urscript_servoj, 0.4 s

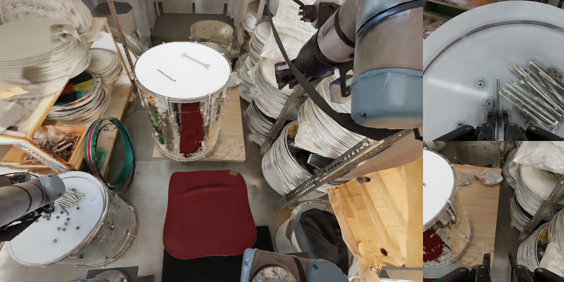R joints 77 -115 101 -106 -84 169, 444 -239 484, 50 0 -86, 0 -100 0, 24. L joints 117 -81 136 -146 -90 194, 290 600 16, 0 0 -100, 23 -97 0, 12. Camera 68 -1 771, 57 -7 -82, -7 -100 4
servoj([1.3483, -2.0051, 1.7619, -1.8509, -1.4615, 2.9571]) # right
rq_move(185) # right
servoj([2.0417, -1.4138, 2.3777, -2.5477, -1.5727, 3.3851]) # left
rq_move(222) # left

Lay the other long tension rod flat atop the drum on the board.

rq_move(184) # right
servoj([2.0411, -1.4127, 2.3779, -2.5485, -1.5723, 3.3849]) # left
rq_move(254) # left
